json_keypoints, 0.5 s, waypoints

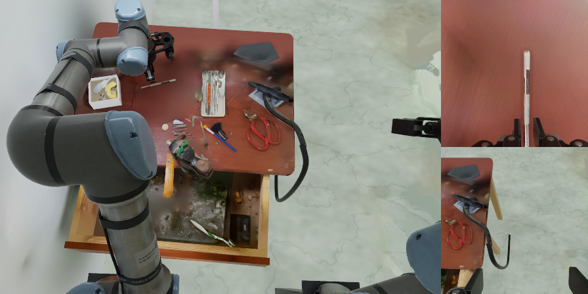R 368 -371 425, 49 0 -87, -1 -100 -1, 88. L 713 267 45, 0 1 -100, -95 -31 0, 17. Camera 74 8 1012, 37 1 -93, 3 -100 0
{"right": {"points": [309.5, -370.8, 530.1, 368.7, -316.7, 425.9, 367.8, -424.3, 425.0]}, "left": {"points": [712.9, 266.3, 165.1, 695.1, 261.7, 45.1, 730.2, 273.1, 45.1]}}

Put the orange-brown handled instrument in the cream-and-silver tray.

{"left": {"points": [716.4, 249.9, 137.9, 699.0, 244.3, 17.9, 733.6, 255.7, 17.9]}}
